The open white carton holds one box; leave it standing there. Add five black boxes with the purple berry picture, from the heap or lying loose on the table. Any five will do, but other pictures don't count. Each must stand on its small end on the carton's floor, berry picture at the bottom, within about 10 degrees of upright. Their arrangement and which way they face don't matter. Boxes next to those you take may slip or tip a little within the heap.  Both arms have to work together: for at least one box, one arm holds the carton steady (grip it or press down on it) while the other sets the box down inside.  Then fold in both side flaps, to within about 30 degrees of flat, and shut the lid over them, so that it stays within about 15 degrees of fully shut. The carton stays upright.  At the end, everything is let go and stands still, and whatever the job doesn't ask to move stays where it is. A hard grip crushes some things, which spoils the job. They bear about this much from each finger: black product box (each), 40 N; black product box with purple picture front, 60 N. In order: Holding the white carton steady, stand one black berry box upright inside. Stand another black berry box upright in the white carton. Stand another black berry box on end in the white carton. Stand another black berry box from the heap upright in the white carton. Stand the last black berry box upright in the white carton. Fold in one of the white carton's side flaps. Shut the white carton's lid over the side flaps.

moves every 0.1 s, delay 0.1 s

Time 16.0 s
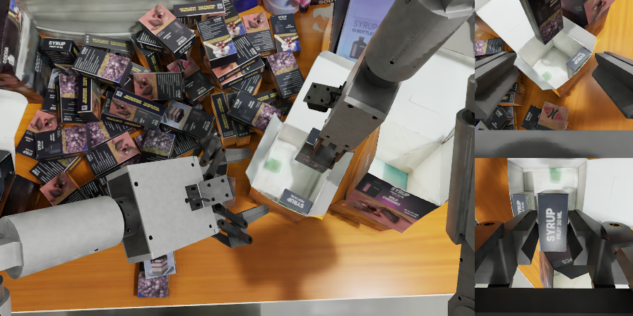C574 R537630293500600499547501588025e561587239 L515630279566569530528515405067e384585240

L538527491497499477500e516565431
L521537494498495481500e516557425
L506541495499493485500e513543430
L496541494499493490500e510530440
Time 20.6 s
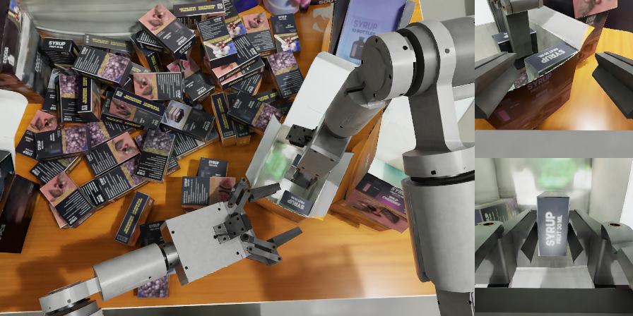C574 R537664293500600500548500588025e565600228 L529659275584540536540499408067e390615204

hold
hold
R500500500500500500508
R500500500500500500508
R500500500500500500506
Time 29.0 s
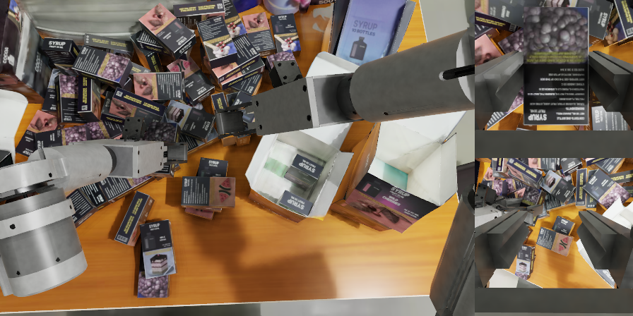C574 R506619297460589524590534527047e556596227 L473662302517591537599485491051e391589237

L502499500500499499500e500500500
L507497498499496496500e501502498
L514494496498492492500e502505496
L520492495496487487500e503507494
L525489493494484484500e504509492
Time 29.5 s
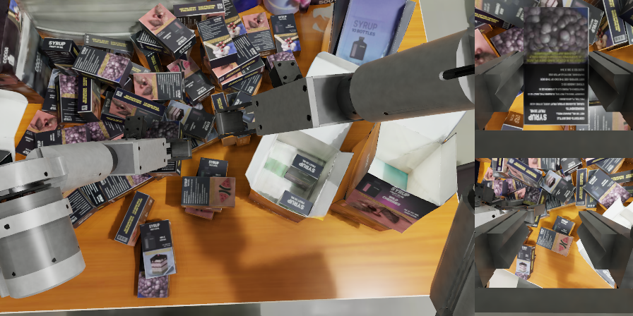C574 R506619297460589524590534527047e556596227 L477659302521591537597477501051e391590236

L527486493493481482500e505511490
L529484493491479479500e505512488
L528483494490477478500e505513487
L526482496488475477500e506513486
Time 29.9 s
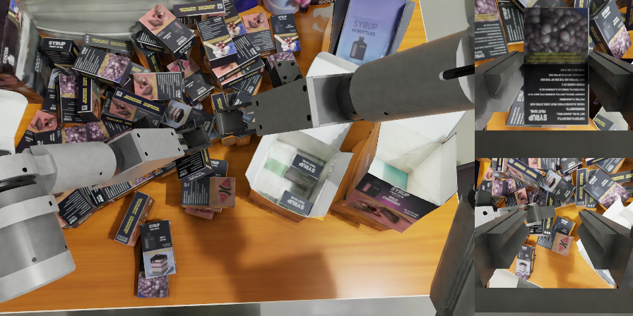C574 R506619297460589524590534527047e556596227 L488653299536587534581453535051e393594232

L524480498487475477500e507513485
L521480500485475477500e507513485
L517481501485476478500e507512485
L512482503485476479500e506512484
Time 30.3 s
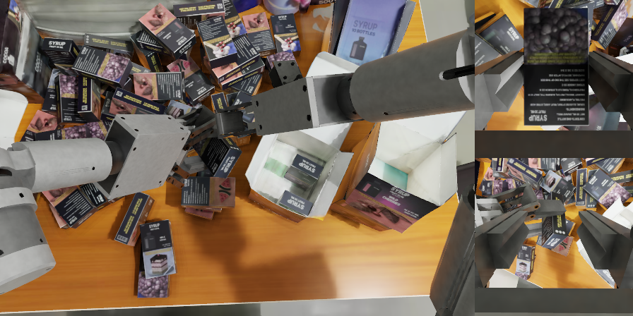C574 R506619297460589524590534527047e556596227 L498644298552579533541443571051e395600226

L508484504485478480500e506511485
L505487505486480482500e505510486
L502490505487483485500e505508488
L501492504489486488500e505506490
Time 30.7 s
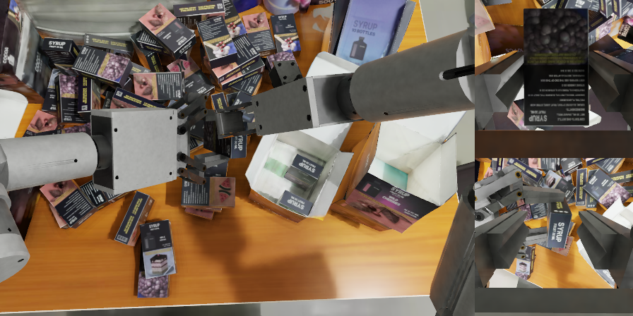C574 R506619297460589524590534527047e556596227 L501637300562570535499456590051e398604220

L500494503492490491500e503505493
L500497501496495495500e501503496
Le500501498
hold
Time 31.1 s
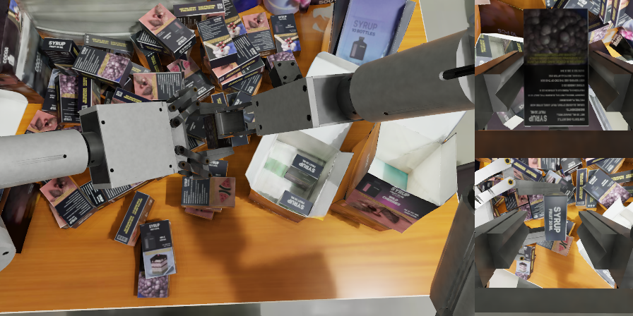C574 R506619297460589524590534527047e556596227 L501635301565567536483467593051e399606217

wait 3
R499504500
R499508499
R499509499500499500500 Le488497509
R498510500e509505500 Le486496511
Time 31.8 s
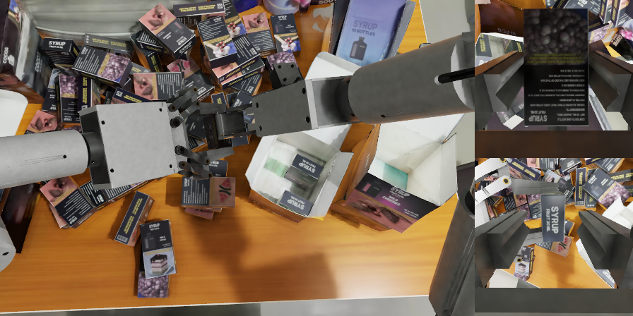C574 R507621297460589524590534527047e556597227 L501635301565567536482467593051e398606217

R498510501500499499500e510505502
R498509502
R496508502
R496508502 Le493497506
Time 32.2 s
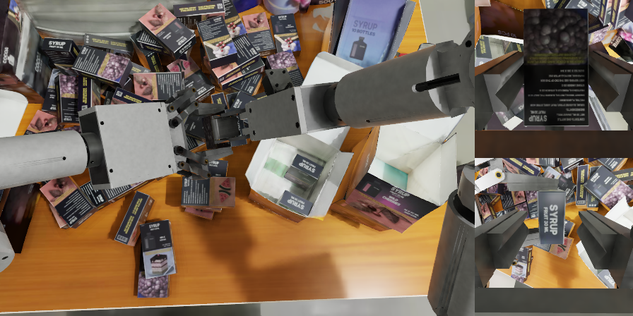C574 R505624297460589523590533528047e559598226 L501636301565567536482467593051e395606219

R498505501 Le492497506
R500502500500500500494e507502502
R500500500500500500494e507502502
R501500501501500500488
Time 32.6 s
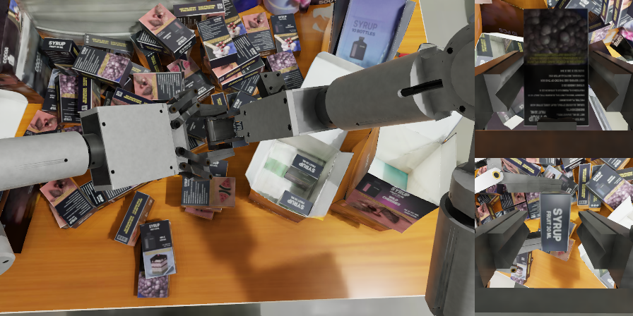C574 R504626297460589523590533528044e559599226 L501636301565567536482467593051e393605220

R500500500501500500488
R500500500500500500488
R500500500500500500488
R500500500500500500488
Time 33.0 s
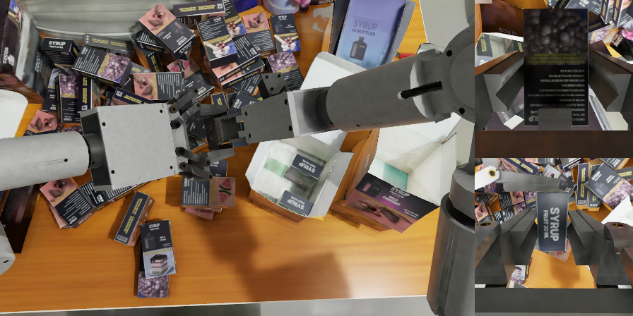C574 R504627297460589523590533528026e560599226 L501636301565567536482467593051e393605221

R500500500500500500488
R500500500500500500494
R500500500500500500494
R500500500500500500494 L500500500500500500518
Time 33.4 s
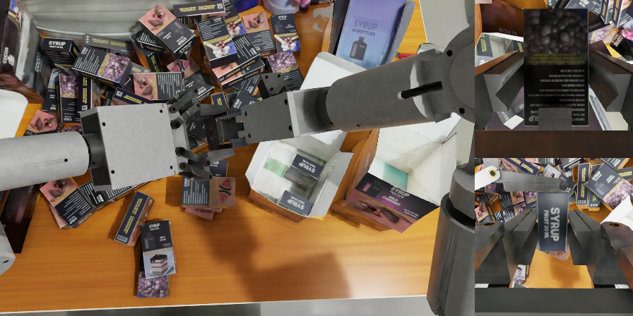C574 R504627297460589523590533528025e560599226 L501636301565567536482467593051e393605221

R500500500500500500504 L500500500500500500518
L500500501500500500514
hold
hold
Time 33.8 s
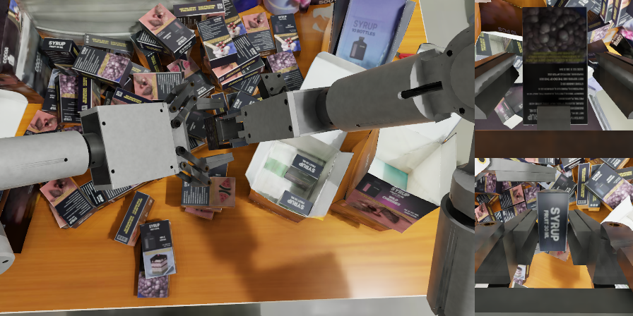C574 R504627297460589523590533528025e560599226 L501635301565567536482467593067e393605221

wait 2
R502496499 L497497498
R504493498 L494495496
R504491498 L493494496
R504491498 L494494496
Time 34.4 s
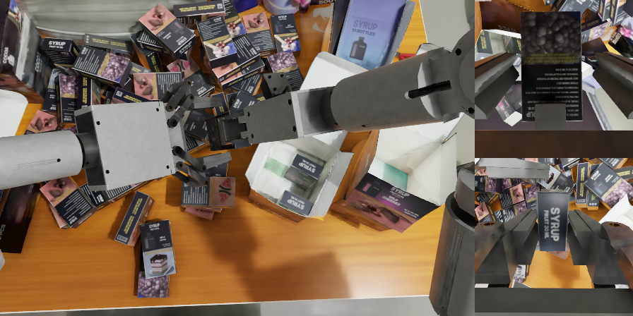C574 R505625297461589523590533528025e560599227 L500633300566566536483467593067e392605221

R504491498 L494494497
R504490497e507497507 L493494497
R504490498e507497508 L493494496
R505491498 L493494496
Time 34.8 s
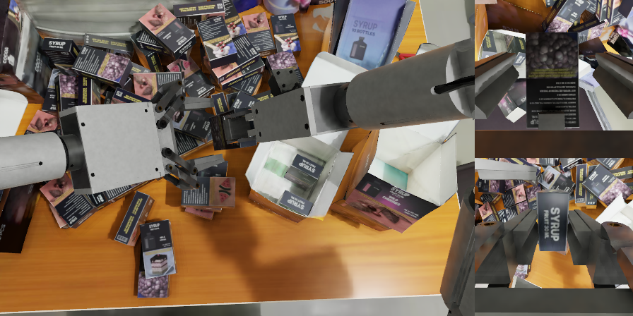C574 R507621296460589523590533528025e562598229 L498630299566566536483467593067e391605221

R503495499 L496497498
hold
hold
hold
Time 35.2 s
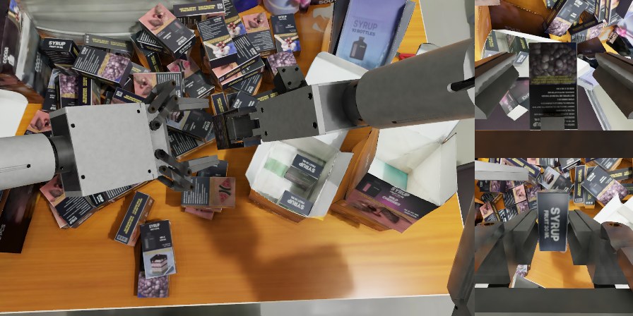C574 R508619295461589523590533528025e562597230 L496629298566566536483467593067e390605221

hold
L495508502499500503500e500497503
L478530506495499511500e499491512
L454551511491497521500e496483522
L429559515488496527500e495475530
L409555515485493530500e494471531
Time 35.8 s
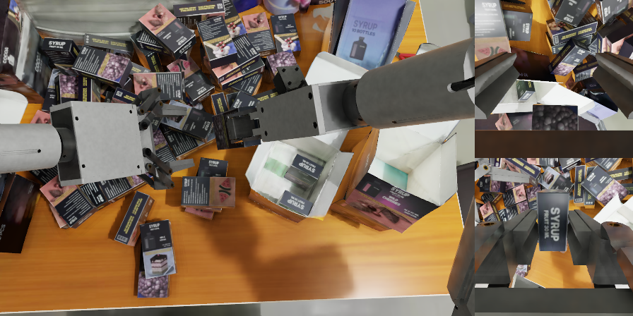C574 R508619295461589523590533528025e562597230 L482646301548582530487473595067e389601227

L397540514485491530500e494467532
L401522510487490526500e494470527
L419507506490491520500e495475520
L449501503493494512500e498483513
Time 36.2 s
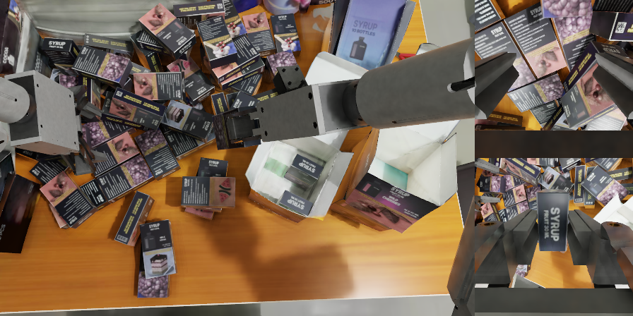C574 R508619295461589523590533528025e562597230 L441661307506599515483486597067e386589238

L481498501498497505500e500493505
L497499500
hold
hold
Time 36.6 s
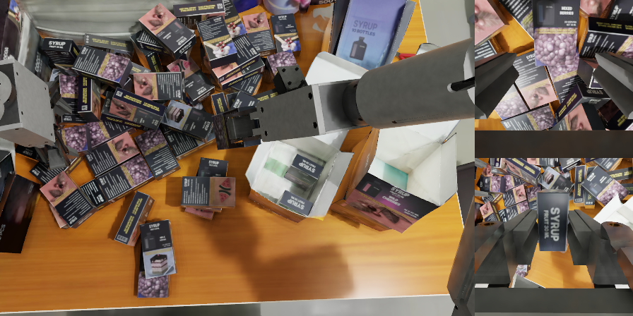C574 R508619295461589523590533528025e562597230 L432661308498599512479488597067e386586241

hold
R502503502498502499500e499498502
R508510506493510497500e498493506
R517518511488519493500e496488510
R524523513486525490500e494484514
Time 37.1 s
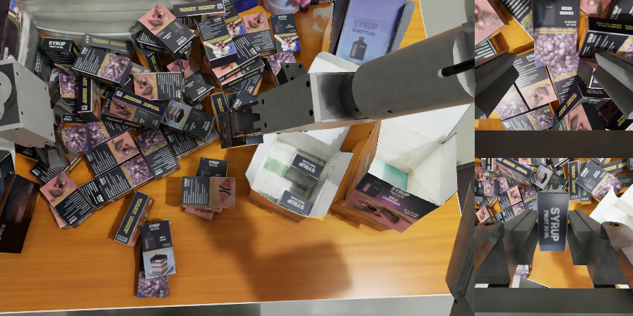C574 R510622297466592521594532515025e562595232 L432661308498599512479488597067e386586241

R529524512485528488500e494482514
R532522509486528487500e494480515
R531517506489526487500e494482512
R526511504493521489500e495485510
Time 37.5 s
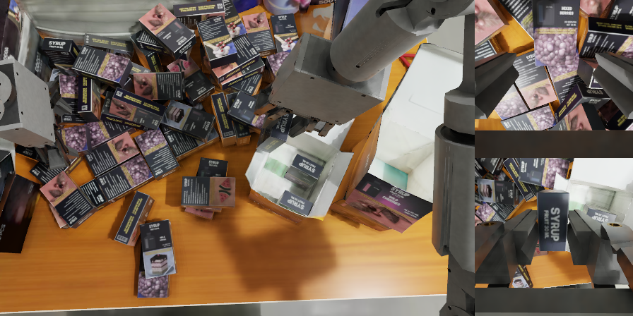C574 R523632301489599509594514469025e559588237 L432661308498599512479488597067e386586241

R516506501496512493500e498491506
R506502500498504497500e499496503
hold
hold
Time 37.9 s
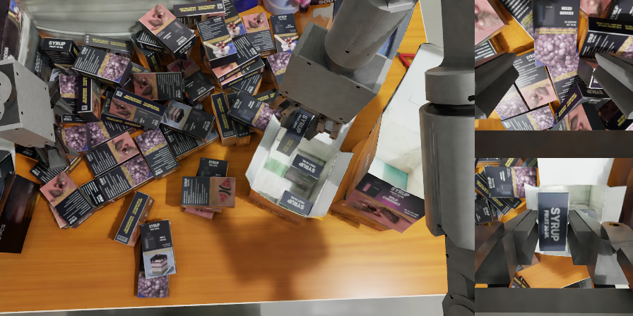C574 R529634301498600504589504454025e558584240 L432661308498599512479488597067e386586241

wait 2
R500504501498500499500 L501504500501500500496
R499509501496500499500 L501508500
R498511501497500499500 L500510499502500501500
R499510501498500499500 L500510499503500501500
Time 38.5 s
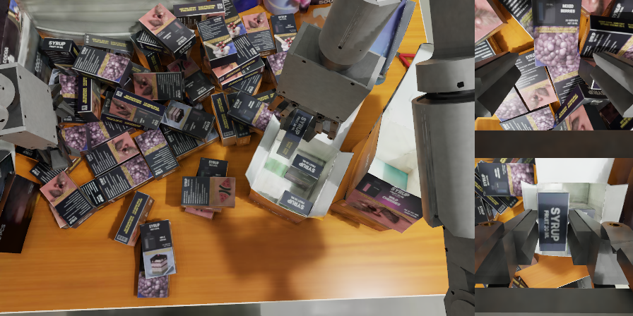C574 R529637302500600501589501454025e558582241 L432663308497599513479486597064e386587240

R499511500 L500511499
R500511500 L500511500502499500500e506511491
R500510500 L500510501e507511491
R500512500 L499512499
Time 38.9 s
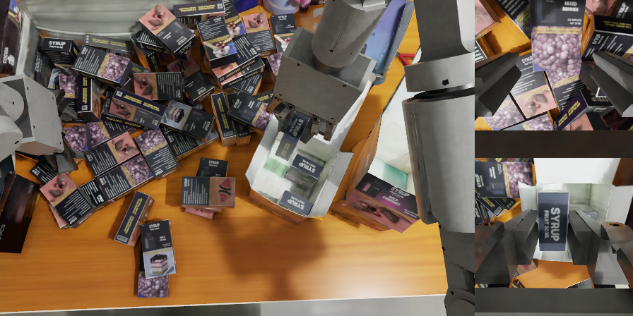C574 R529641302500600500589500454025e558582241 L432667308497599517478483596064e386590237

R500512500 L500511500
R500511500 L500510502
R500511500 L500509502
R500511499 L499510502
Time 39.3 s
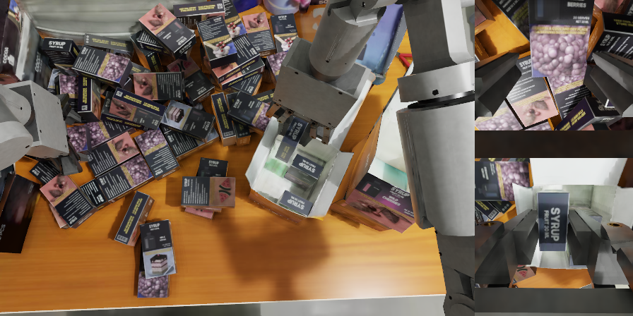C574 R529646303501600500589499454025e559584240 L432671309497599517478483596064e387592236

R500511499 L499510501
R500511500 L500510501e507503496
R500511500 L500506501500500501494e507503497
R499512500 L501502500500500500494
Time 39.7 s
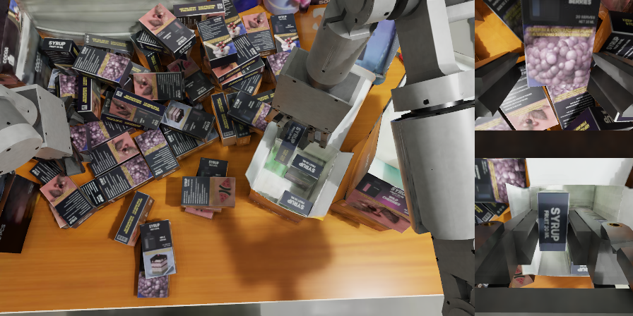C574 R529650302501600500589499454025e559586239 L432676309496598517478483596063e389593235

R500512500 L500500500500501500488
R500511499 L499500500500500500488
R500509499 L500500500500500500488
R499507500 L500500500500500500488
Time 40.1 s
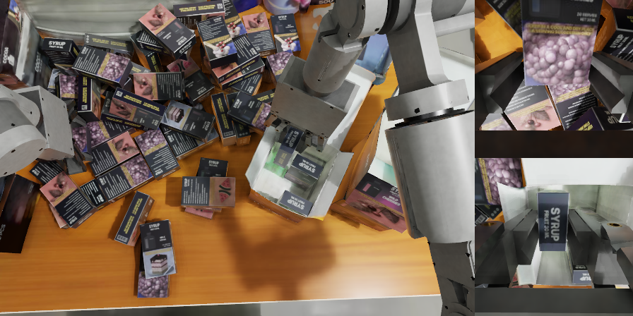C574 R529655302501600500589499454025e560587238 L432676309496598517479483596055e389593234

R499503500500500500514 L500500500500500500494
L500500500500500500494
L500500500500500500494
R500500500500500500491 L500500500500500500504
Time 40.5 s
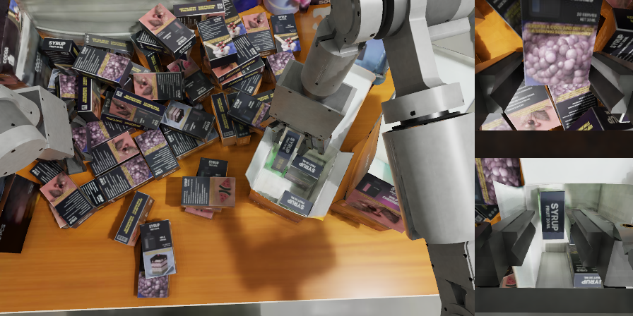C574 R529656302501600500589499454036e560588237 L432676309496598517479483596055e389593234

R500500500500500500489
R500500500500500500492
hold
hold
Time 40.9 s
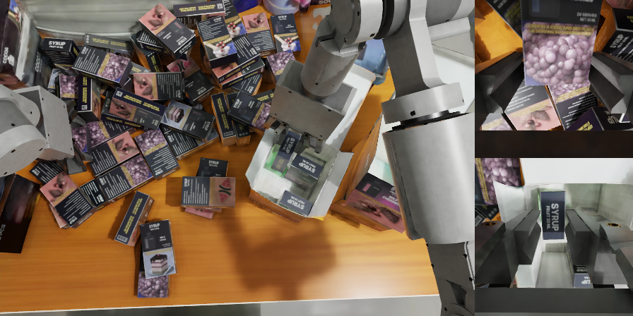C574 R529656302501600500589499454024e560588237 L432676309496598517479483596055e389593234

hold
R500500500500500500510
R500500500500500500510
R500500500500500500507
hold
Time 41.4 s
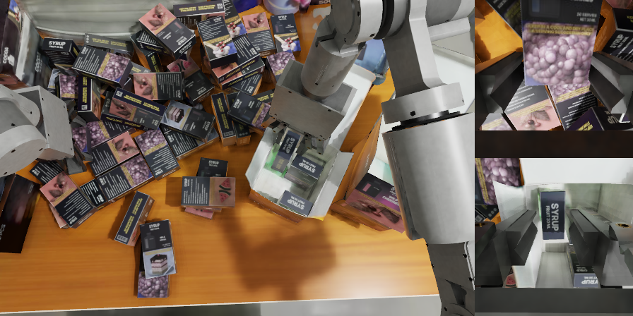C574 R529656302501600500589499454032e560588237 L432676309496598517479483596055e389593234

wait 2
L500495500
L500490500
R500495500 L500489500
R500490500 L500488500
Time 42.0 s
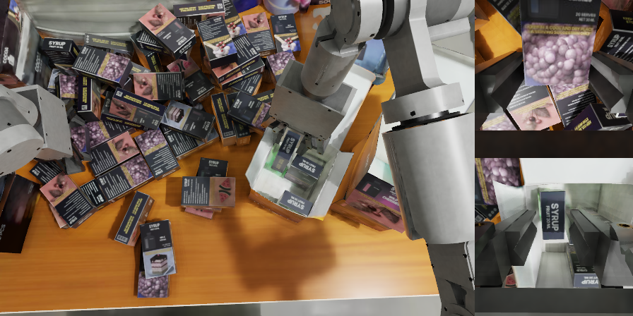C574 R529656302501600499589499454032e560588237 L432674309496598517479483596055e389593235

R500489500500500500506 L500489500
R500488501500500500506 L502489499
R500488500500500500511 L504490498
R500488500500500500508 L505490497
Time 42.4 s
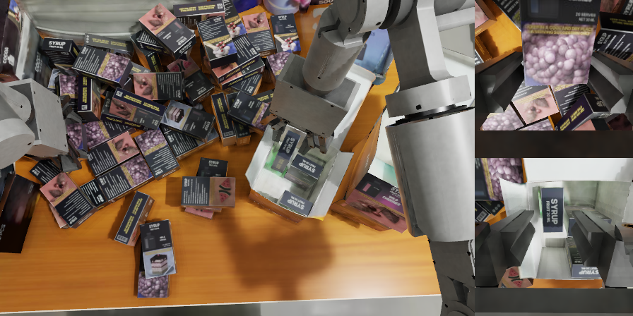C574 R529652302501600499589499454037e559586238 L432669308496598517479483596055e389592235

R500488500500500500511 L506491496e508502497
R500488500500500500507 L507492496e509502497
R500488501500500500506 L508493495
R500489501 L507492496
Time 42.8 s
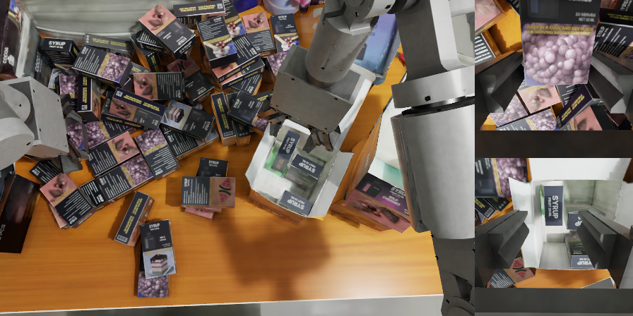C574 R528647301500600499589499454047e559585239 L434665307496598517479483596055e391592235

R500493500 L504495498
R501498500 L502499499
hold
hold
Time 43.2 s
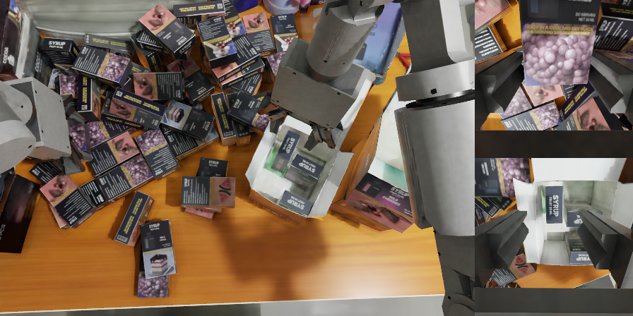C574 R528644302500600499589499454048e559584240 L436664306496598517479483596055e392592235

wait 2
R499499500500498501500e501501500
R497497501500494503500e505502501
R494495502501489506500e510503503
R492491502502483508500e515505504
R490488500502479510500e519505505
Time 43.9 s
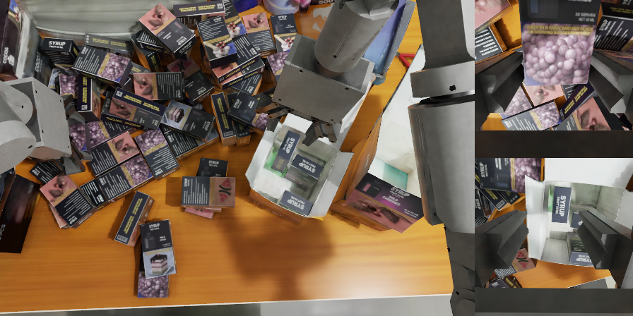C574 R526642302494600500594506467048e562584241 L436664306496598517479483596055e392592235

R489485499503475511500e522505506
R490483497505472512500e525506505
R491481493506470513500e527506504
R492480489507468512500e527505504
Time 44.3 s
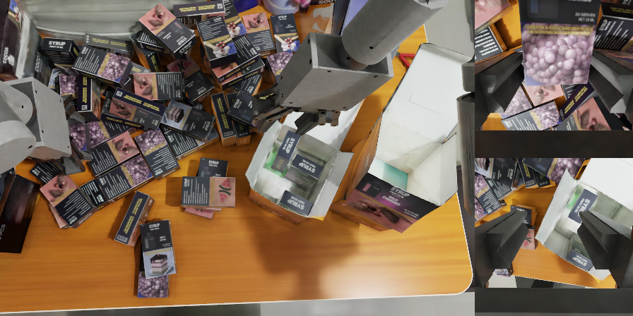C574 R521635302476597500597523508048e571586243 L436664306496598517479483596055e392592235

R492479485508468511500e527504504
R495480482508469511500e527504503
R497483480508471510500e525504502
R499485480507474508500e522503501
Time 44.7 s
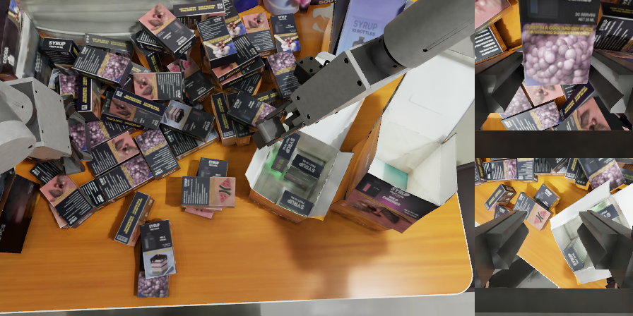C574 R518627295461592497576534555048e582588244 L436664306496598517479483596055e392592235

R500488482506479506500e518501501
R501491485505485505500e514502500
R501495491502491503500e508501500
R501498497500497501500e503500500
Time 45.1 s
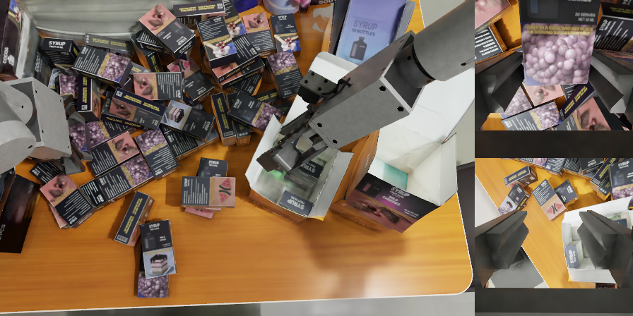C574 R518622288454589493554534577048e589589244 L436664306496598517479483596055e392592235

hold
hold
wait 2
L501500501501504502500e501500499
L505500502505514507500e503503496
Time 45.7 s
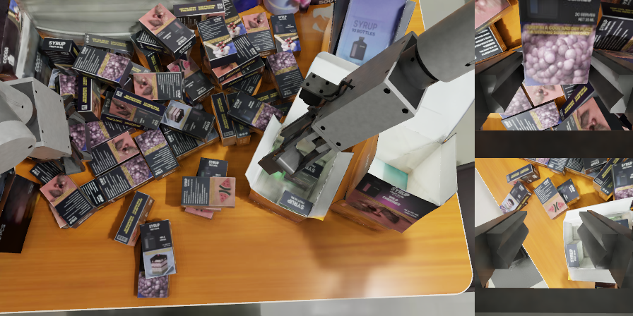C574 R518622288454589492553534578048e590589244 L436664306496598517480482596054e392592234

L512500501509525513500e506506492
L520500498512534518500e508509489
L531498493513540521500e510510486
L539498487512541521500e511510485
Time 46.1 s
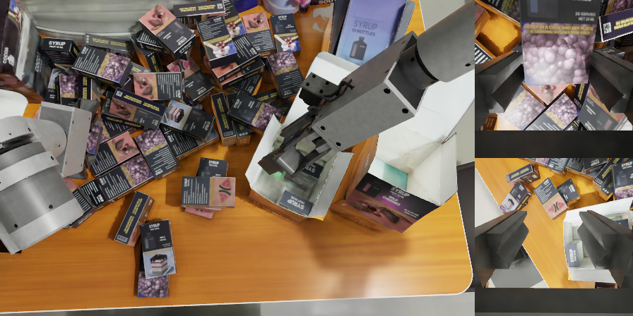C574 R518622288454589492553534578048e590589244 L443663306486592536526468591054e394595231

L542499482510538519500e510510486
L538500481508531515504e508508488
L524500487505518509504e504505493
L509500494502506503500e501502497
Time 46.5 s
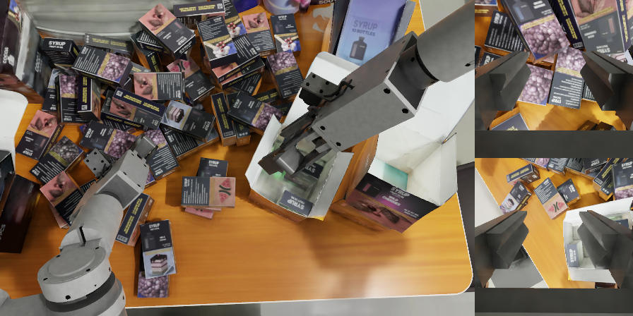C574 R518622288454589492553534578048e590589244 L460662298489582556574469560046e398598226

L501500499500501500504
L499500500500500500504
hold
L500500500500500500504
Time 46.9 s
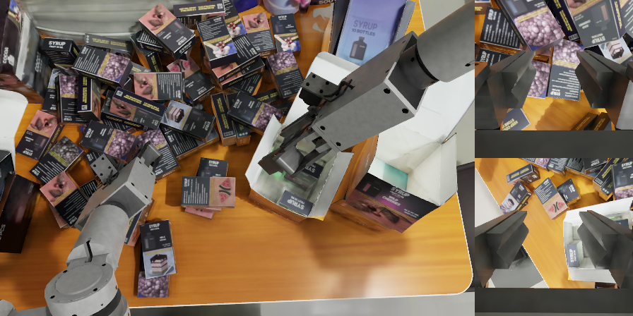C574 R518622288454589492553534578048e590589244 L461662297489581557576470557037e399599225

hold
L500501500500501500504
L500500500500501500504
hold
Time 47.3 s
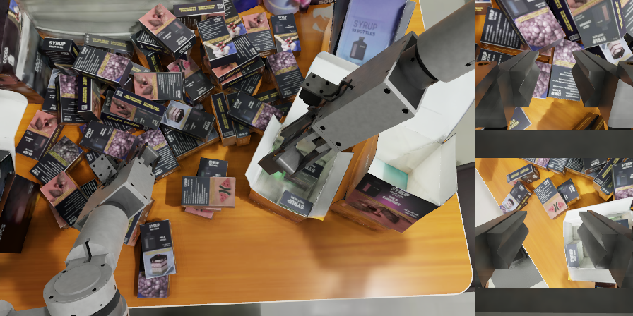C574 R518622288454589492553534578048e590589244 L461662297489581557576470557029e398599225

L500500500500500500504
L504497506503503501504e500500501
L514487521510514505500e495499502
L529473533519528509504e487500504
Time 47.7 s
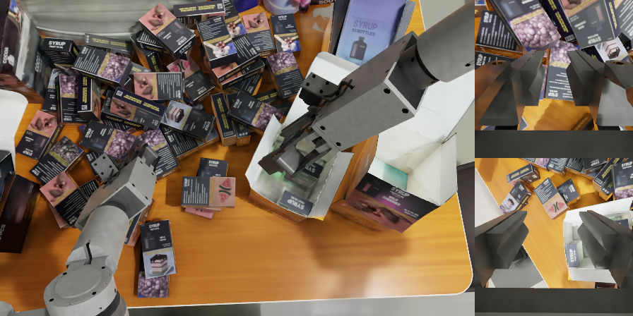C574 R518622288454589492553534578048e590589244 L462661300491579561580469551020e397599226

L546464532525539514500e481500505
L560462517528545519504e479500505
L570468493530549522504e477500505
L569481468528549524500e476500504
